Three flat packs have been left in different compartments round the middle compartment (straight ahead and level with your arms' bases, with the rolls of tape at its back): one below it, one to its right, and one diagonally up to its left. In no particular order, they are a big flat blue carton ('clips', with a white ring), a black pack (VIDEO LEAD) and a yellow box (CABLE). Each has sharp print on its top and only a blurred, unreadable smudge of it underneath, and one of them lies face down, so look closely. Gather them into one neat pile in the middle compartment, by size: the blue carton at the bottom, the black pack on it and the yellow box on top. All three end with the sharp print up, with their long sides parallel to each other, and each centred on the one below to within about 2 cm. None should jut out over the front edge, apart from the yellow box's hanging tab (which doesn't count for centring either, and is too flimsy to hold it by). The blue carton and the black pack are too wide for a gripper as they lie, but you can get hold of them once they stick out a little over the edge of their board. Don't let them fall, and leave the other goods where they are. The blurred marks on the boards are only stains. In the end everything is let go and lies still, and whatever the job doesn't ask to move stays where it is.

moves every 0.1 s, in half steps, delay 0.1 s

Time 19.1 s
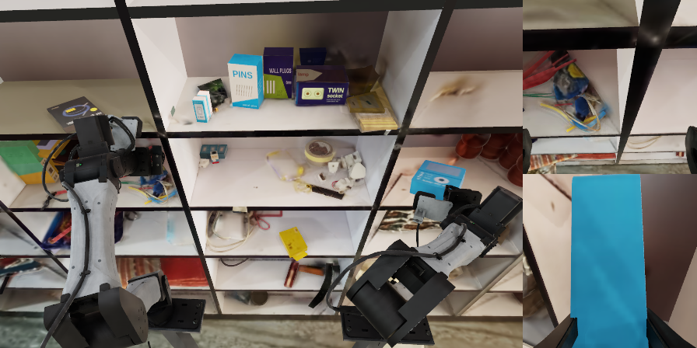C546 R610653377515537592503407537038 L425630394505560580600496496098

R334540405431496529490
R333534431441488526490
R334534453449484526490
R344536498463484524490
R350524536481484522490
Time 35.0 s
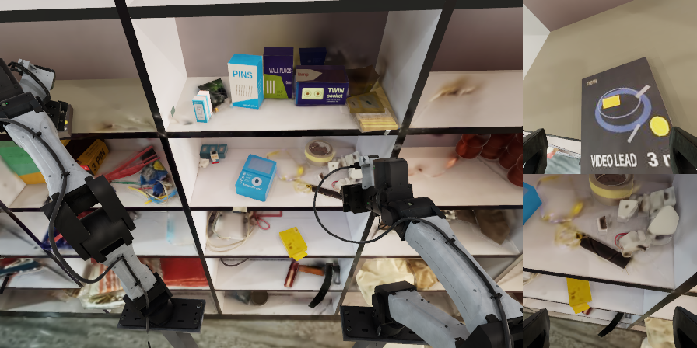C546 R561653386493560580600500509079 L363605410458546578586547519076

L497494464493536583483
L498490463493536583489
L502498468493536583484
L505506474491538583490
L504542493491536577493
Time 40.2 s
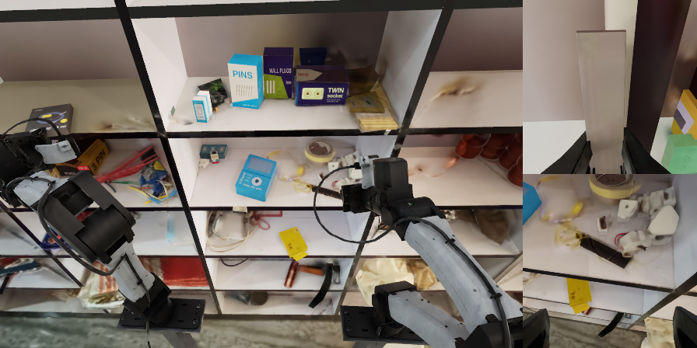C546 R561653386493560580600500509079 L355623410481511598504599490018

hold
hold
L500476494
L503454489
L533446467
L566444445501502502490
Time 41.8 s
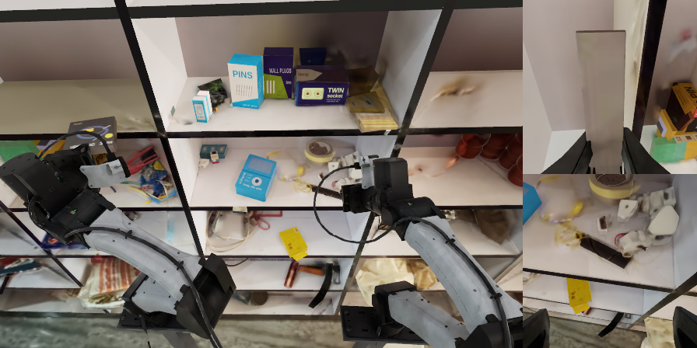C546 R561653386493560580600500509079 L406610376483515597505599485018

L664588469480542487490
L661602476478552489490
L638610497475556492490
L619614518478552495490
L579600562484526502490
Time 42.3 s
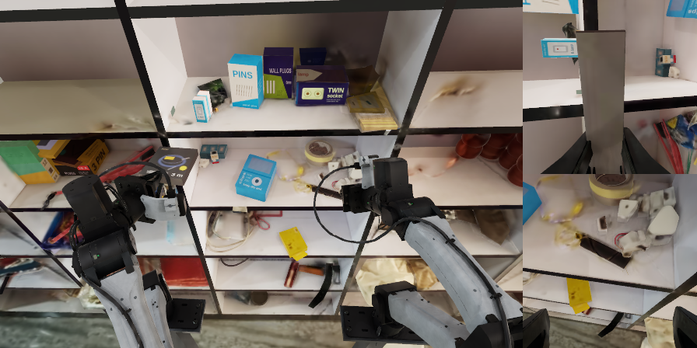C546 R561653386493560580600500509079 L446629369530530591499595469018

L554576602498504507490
L549548636510490506490
L557532651519490503490
L567516652529492501490
L575500650534494497490
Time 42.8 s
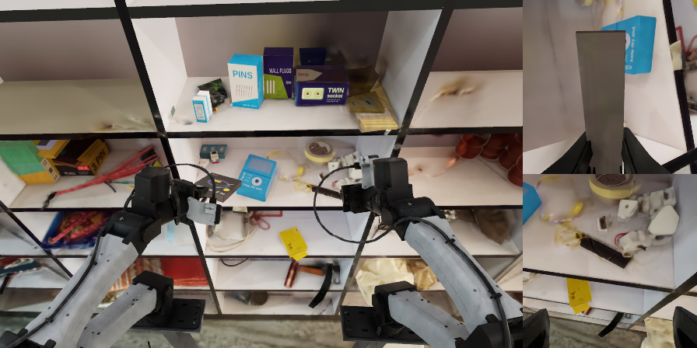C546 R561653386493560580600500509079 L463657384541553574484584449018

L578484645540496496490
L580478638540498494490
L574458631543498489490
L574442631544498488490
L553422600544498486490
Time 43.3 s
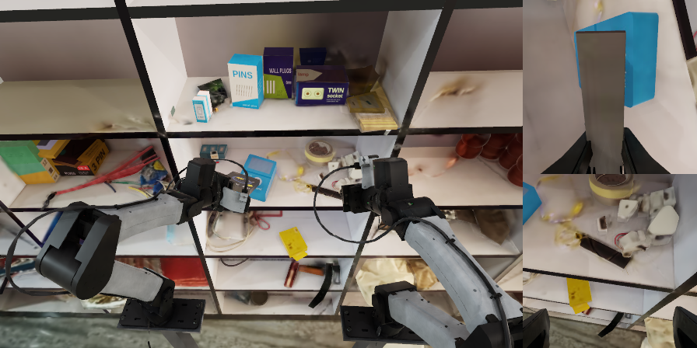C546 R561653386493560580600500509079 L476675407536559572476581446018

L531418562538498486490
L513418534533500485490
L509426525529500486490
L508430521526500489490
L509434518524500489490
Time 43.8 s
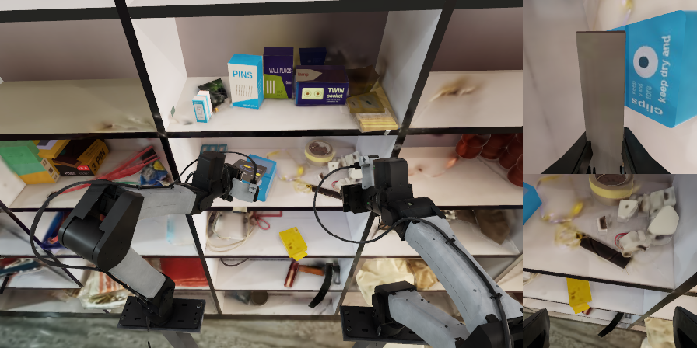C546 R561653386493560580600500509079 L481673415537552577478585453018

L507440517522500490490
L506446513518500491490
L504458509514500492490
L503474505509500496490
L501492502
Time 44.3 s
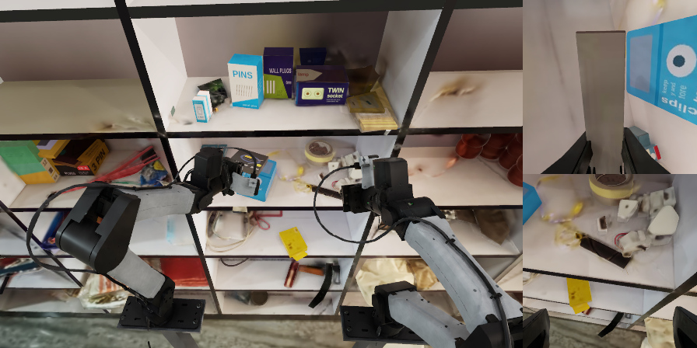C546 R561653386493560580600500509079 L482665417539543581481590461018

L500504500
L499508498
L499508498
L498508499
L498508501
L499508498
L499508498
L499508498
L498506499
L499506498
L499506498
L499506498
L499506498
L499506498
L511526518
L522546538
L522544538
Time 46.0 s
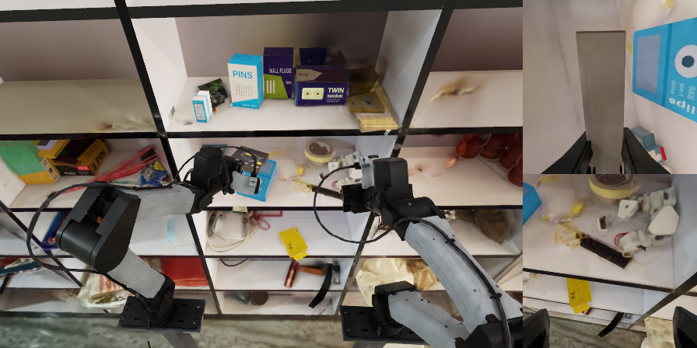C546 R561653386493560580600500509079 L483666418539543582481590461018

L528538544501502498490
L534518551509502494490
L534500549513502493490
L529506540511502493490
L523508531511502493490
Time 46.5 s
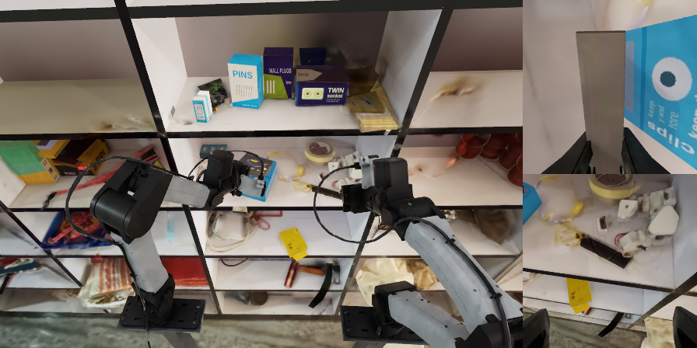C546 R561653386493560580600500509079 L486678425537547580479588458018

L519512524509502494490
L514516515507502496490
L507522504503502497514
L506528500
L503534495500502500520
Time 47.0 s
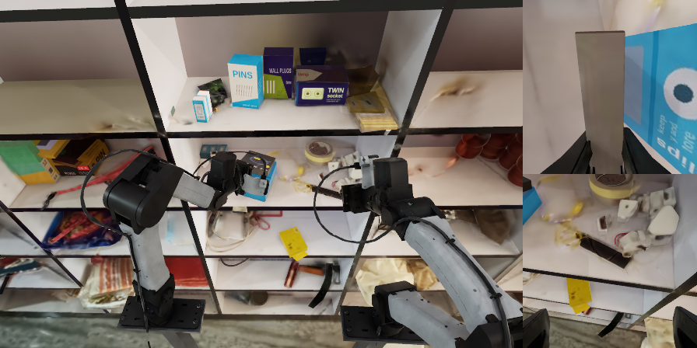C546 R561653386493560580600500509079 L489680429539542582482591462025

L500542492496502501508
L499548488494502502500
L498548486494502502500
L498548486494502502500
L498548484493502504500
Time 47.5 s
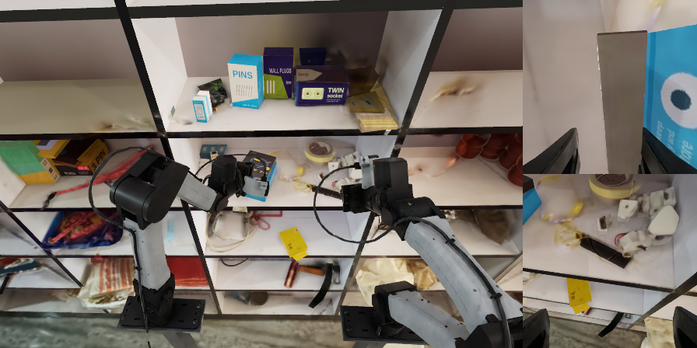C546 R561653386493560580600500509079 L489682430539540583483592464038

L498546486493502504500
L498540486493502504500
L498536486492502502500
L498534486492502502500
L498534486493502504500
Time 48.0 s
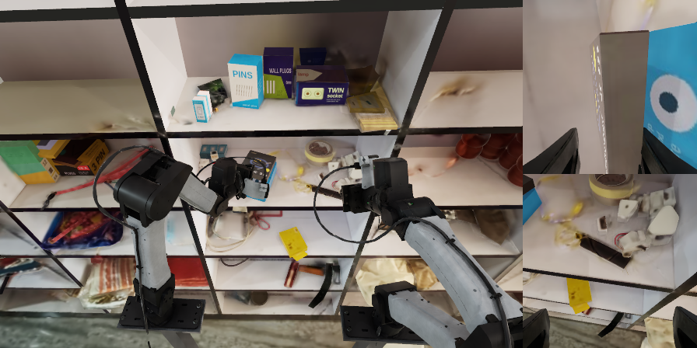C546 R561653386493560580600500509079 L489684430539540583483592464038

L498534486493502504500
L498536486493502504500
L498532486493502504500
L500520492
L501506496
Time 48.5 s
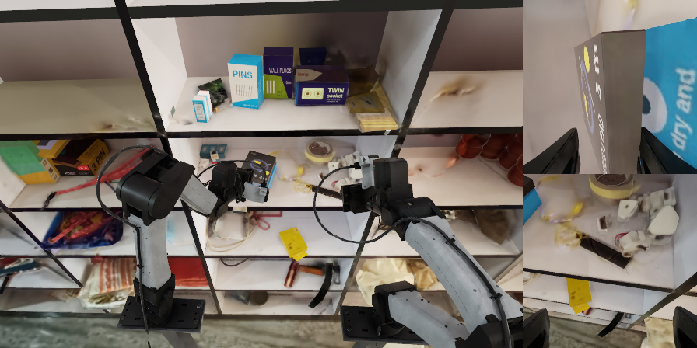C546 R561653386493560580600500509079 L488688428539542582481591462038

hold
hold
L490498478
L478498456
L469490436
L462486425
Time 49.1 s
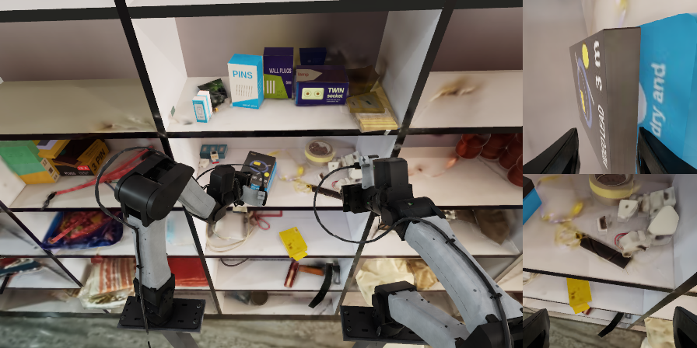C546 R561653386493560580600500509079 L486688424539542582481591462038

L453472425491492490500
L446458428486484477500
R486540508498502501519 L431450427477468459507
R469578516498502499519 L417456423465458447507
R452630523496504499510 L403474422457448439511
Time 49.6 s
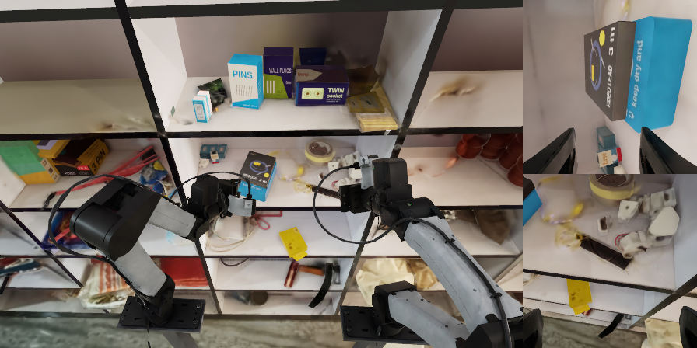C546 R560655386492560580600500510092 L478679409540539583495591459043

R446654531496510499500 L395486422450444435508
R446650537504514501500 L395500424445442434512
R444634546513518503500 L395510424441442433508
R441622551522520506500 L400518435437442434512
R436614556525520510500 L402522443435442434508
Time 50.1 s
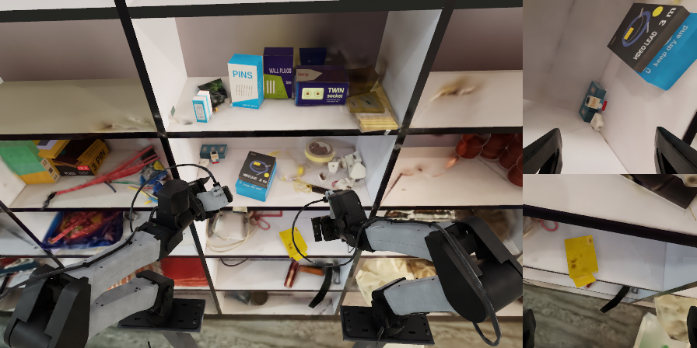C546 R548694387497573569599494512097 L461666396531538587546574452062

R436612554530520513500 L412510455436444432512
R434610555533518516500 L419494459442446430508
R430608558536518519500 L425488458446448428510
R425608559537516521500 L430484456448450427506
R431600551537514521500 L443484455452454430500
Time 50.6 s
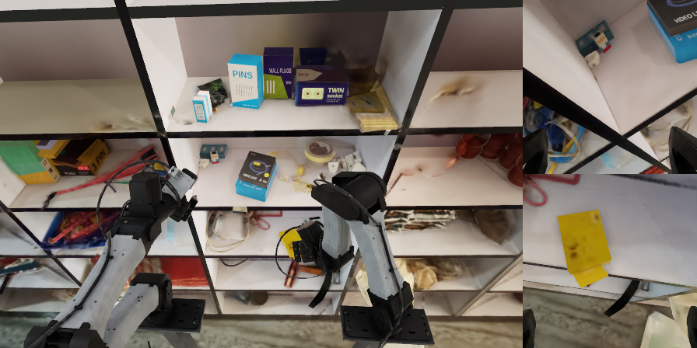C546 R537729390502572570599490507097 L442661392517552584586534462079

R442600538532512520500 L455484456458458435500
R469554525524512514500 L481498461466474451500
R490514515517512510500 L500506469477488469500
R503484512512510507500 L512508476485498481500
R507486504509508504500 L509504481491498488500
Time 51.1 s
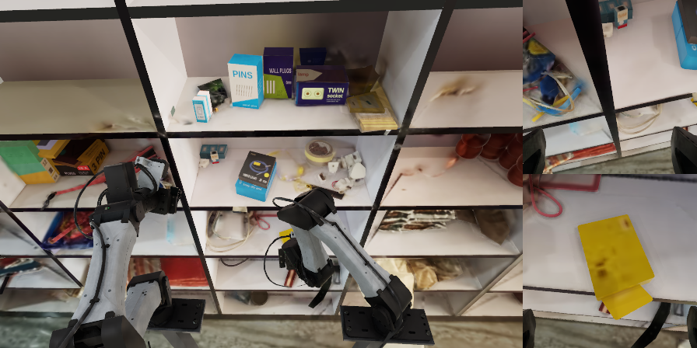C546 R527746395499562579600498503097 L434658388516562577598502478080

R508492500504506501500 L505498486494498493500
R512496497 L501496489497498495500
R511500495 L500492492
R509502494 L498492494
R503502497 L499494498
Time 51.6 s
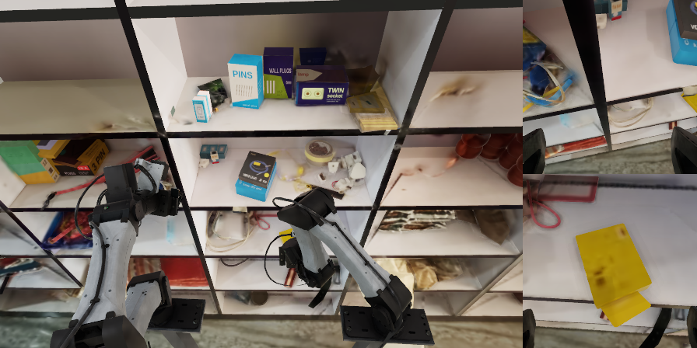C546 R528744396500559580600500500097 L435658386518564575598497479080

hold
hold
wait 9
R500512525498496507500
R498524554496494516500
R499530565495492520500
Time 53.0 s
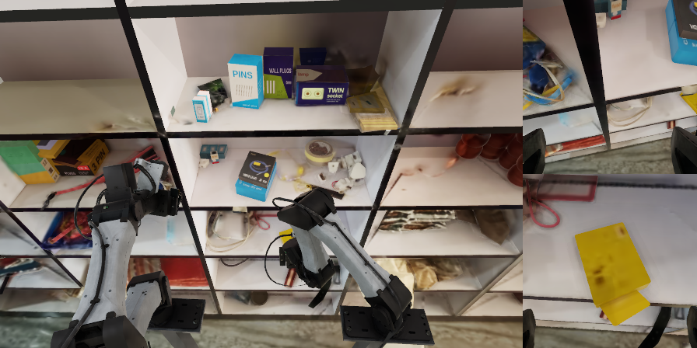C546 R528745396500560580600501500097 L435658386519564574598496479080

R496528578496488526500
R487528574495482526500
R481528567495480526500
R481528567495482526500
R484530556494482522500
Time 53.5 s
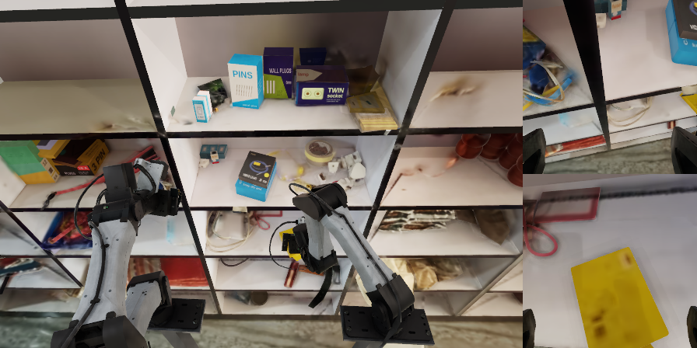C546 R530751413489560579599517501097 L435658386518564575598496479080

R488534547491482519500
R491530536492484517500
R492522517492486510500
R492522510493488506500
R494522510495490503500
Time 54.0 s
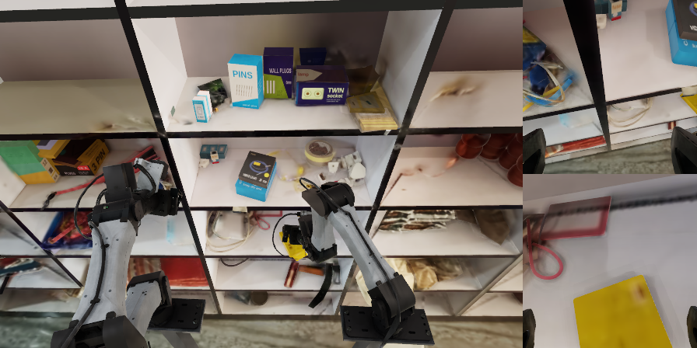C546 R529755423479560577596527505097 L435658386518564575598496479080

R496522518497492503500
R502518516497494503500
R504516514
R501516512
R502516514
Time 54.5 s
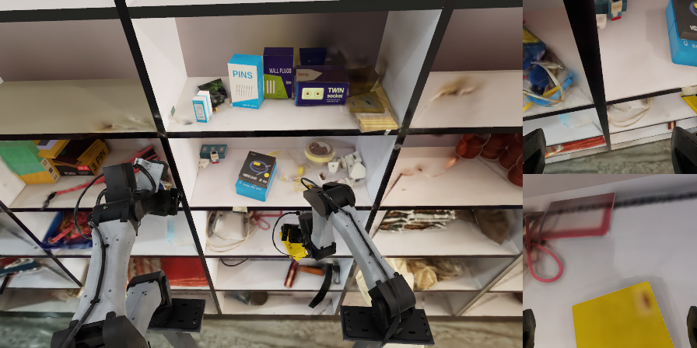C546 R528758426476560576595529507097 L435658386518564575598496479080

R501516512
R504512507
R505510503
R504508501
R504506501
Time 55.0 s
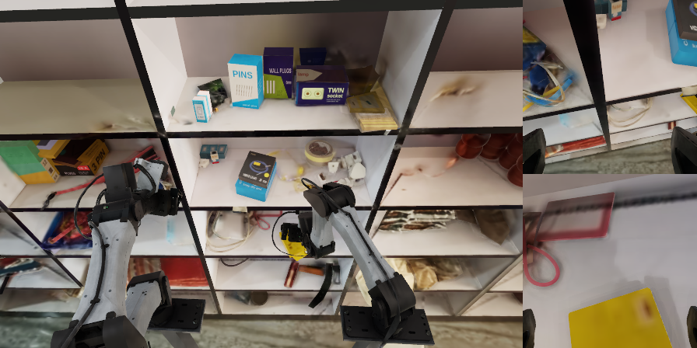C546 R528759427476561576595529507097 L435658386518564575598496479080

R504506501
R502504501
R502504501
hold
hold
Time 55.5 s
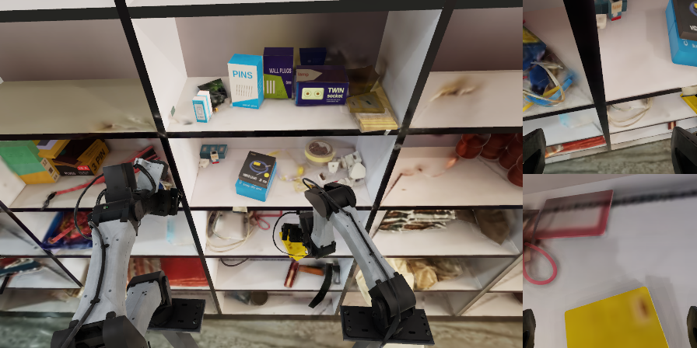C546 R528760428475561575595529508097 L435658386518564575598496479080

hold
hold
hold
R501516502498500501500
R499532504496500499500
R497548505493500498500
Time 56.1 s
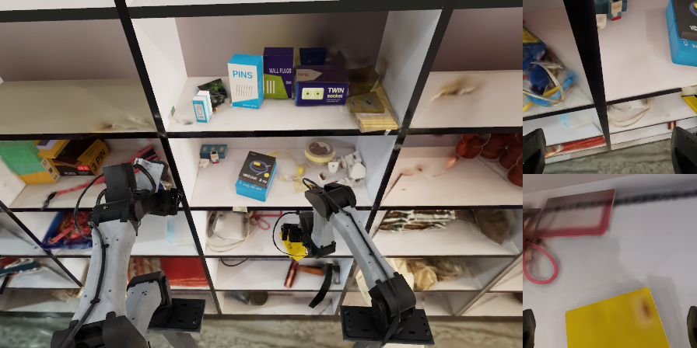C546 R528761428474561575595530509097 L435658386518564575598496479080

R498554501491500496500
R492540494491502496500
R485526490493500498500
R471510483
R456504481
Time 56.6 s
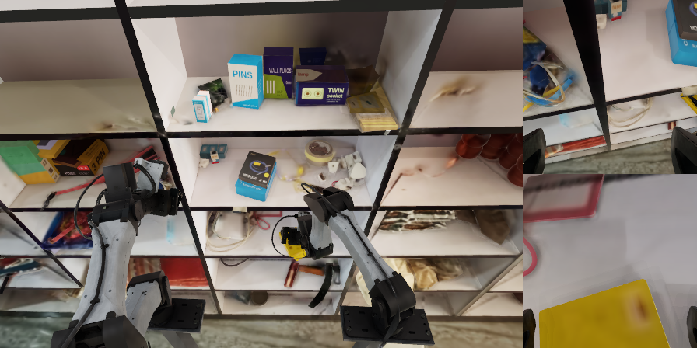C546 R527769428475564572596529508097 L435658386518564575598496479080

R446502475
R447502473
R468500482500506500500
R475500484500508500500
R480500487500508500500
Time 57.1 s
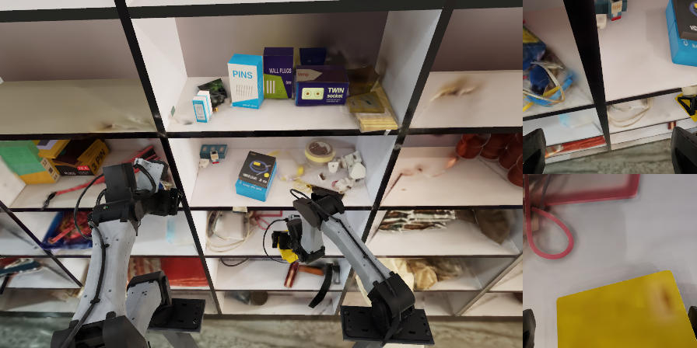C546 R518769424473564572595528511097 L435658386518564575598496479080

R476500486498508501500
R480502487498506501500
R483500490
R485500491
R483498492
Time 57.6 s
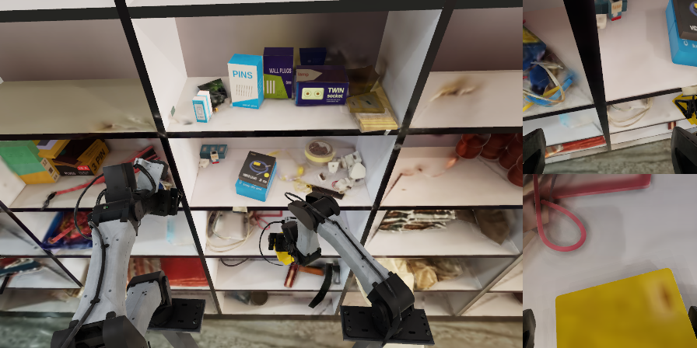C546 R515770422474565572596528509097 L435658386518564575598496479080

R478498489
R478498489
R481498491
R486498495
R491498498
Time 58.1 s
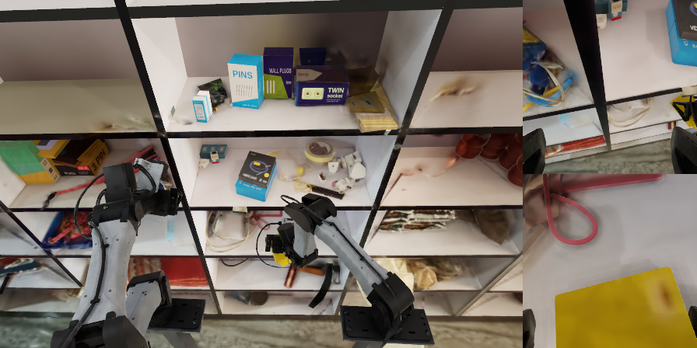C546 R512770420474565571596528509097 L435658386518564575598496479080

R496498499
R498498499
R498498499
R498498499
hold
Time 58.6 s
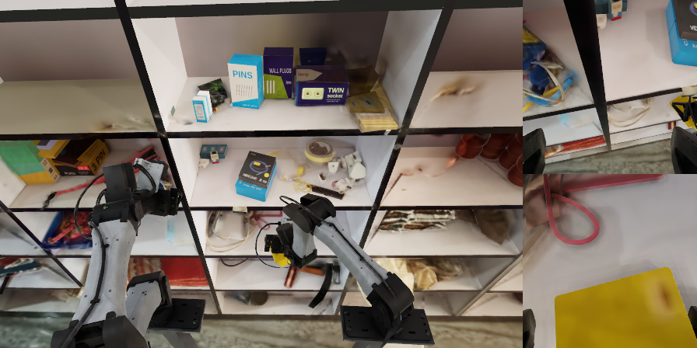C546 R511770420475565572596528508097 L435658386518564575598496479080

hold
R510474485502500499500
R523450469504500501500
R529424461507500502500
R522398473514500507500
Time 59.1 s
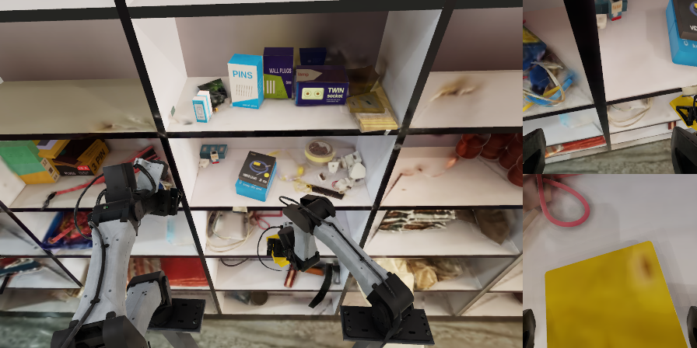C546 R515770414478568570596526506097 L435658386518564575598496479080

R490390478524500488490
R469394469531498467490
R450410451533498444482
R457430439530502428487
R481446435527508416481
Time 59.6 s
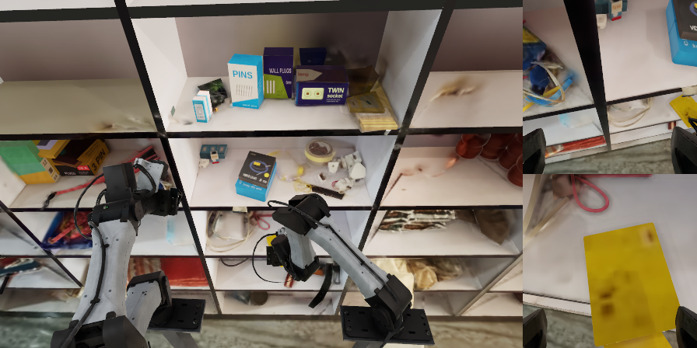C546 R510756400486565575599508512079 L435658386518564575598496479080

R501454435525514408487
R518474460525508406489
R532492479524500405495
R548516502522490403500
R566546514518482398500
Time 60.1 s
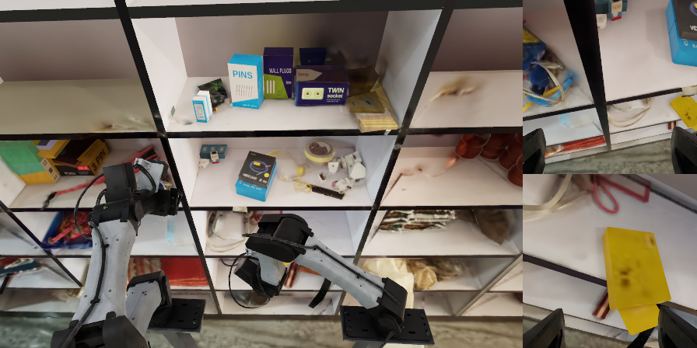C546 R499751389510552585591461513060 L435658386518564575598496479080

R570562515514474395500
R555556519513468399500
R534544528514466405500
R519538534516466411500
R516536537516466413500
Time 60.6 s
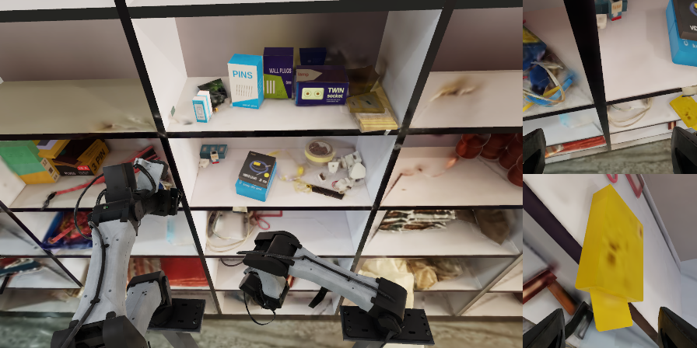C546 R506767389519536591550416523060 L435658386518564575598496479080

R516538535516466413500
R513516527512476437500
R506494521510488460500
R496474518507496481500
R492474517509500494500
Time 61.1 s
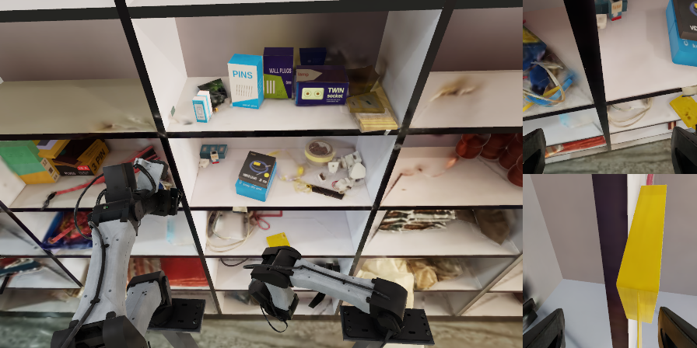C546 R508777392514525596508403524060 L435658386518564575598496479080

R499482513505502497500
R501484512
R503488510
R502492508
R499494504
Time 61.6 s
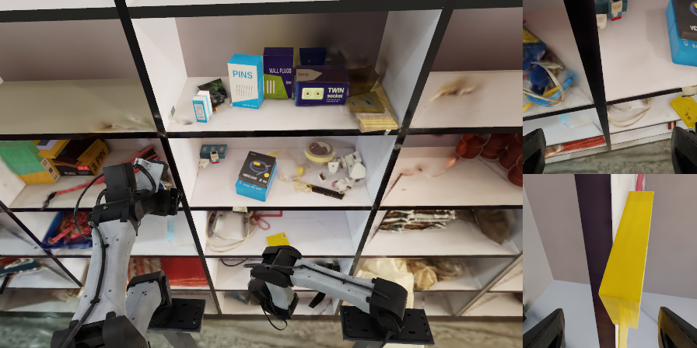C546 R508775393514522597505402521060 L435658386518564575598496479081

R497494503
R494496502
R494496502
R494496502
R496496501
R496496501
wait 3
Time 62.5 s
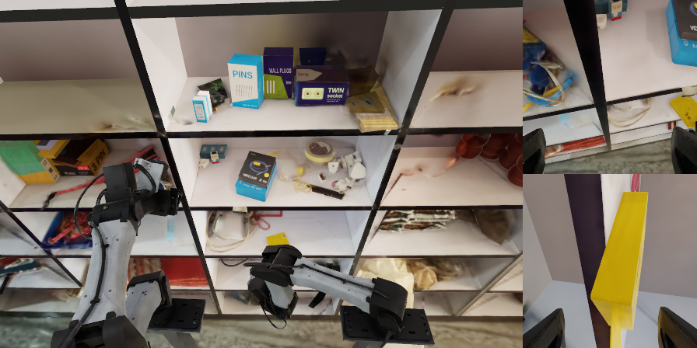C546 R507774394514521597506402521060 L435658386518564575598496479081

hold
hold
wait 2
R490502492499504498500
R479502485499508498500
R482500503500510500500
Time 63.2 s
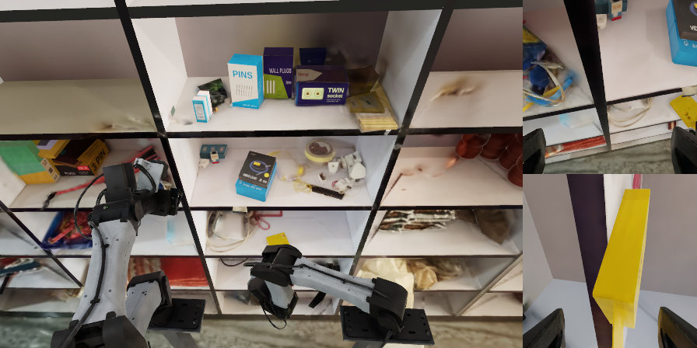C546 R508774393516522596506402521060 L435658386518564575598496479081

R485498523500508500500
R502498537500506500500
R513502540
R514504538
R503506528
